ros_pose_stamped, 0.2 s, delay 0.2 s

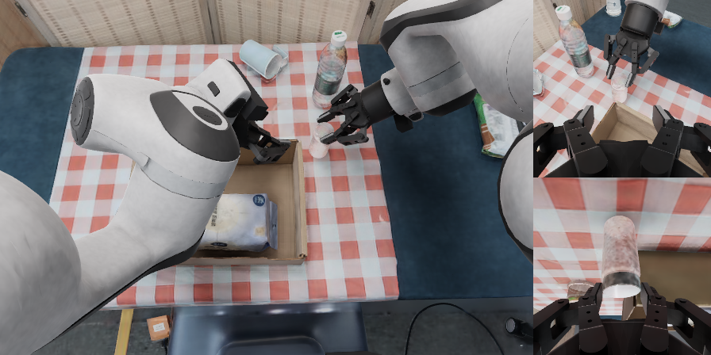R 551 -154 111, -3 71 -71, -100 -4 0, 43. L 468 -26 246, 35 -61 -71, -86 -50 0, 65. Camera 147 -2 765, 40 -2 -92, -3 -100 1
right_pose: {position: {x: 0.5508, y: -0.1539, z: 0.1108}, orientation: {x: -0.666, y: 0.640, z: 0.277, w: 0.265}}
right_gripper: {position: 0.0429}
left_pose: {position: {x: 0.4681, y: -0.0256, z: 0.2460}, orientation: {x: 0.801, y: -0.461, z: 0.330, w: 0.191}}
left_gripper: {position: 0.0654}

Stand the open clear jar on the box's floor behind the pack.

right_pose: {position: {x: 0.5499, y: -0.1540, z: 0.1171}, orientation: {x: -0.665, y: 0.641, z: 0.278, w: 0.264}}
right_gripper: {position: 0.0027}
left_pose: {position: {x: 0.4683, y: -0.0255, z: 0.2460}, orientation: {x: 0.802, y: -0.461, z: 0.330, w: 0.190}}
left_gripper: {position: 0.0653}
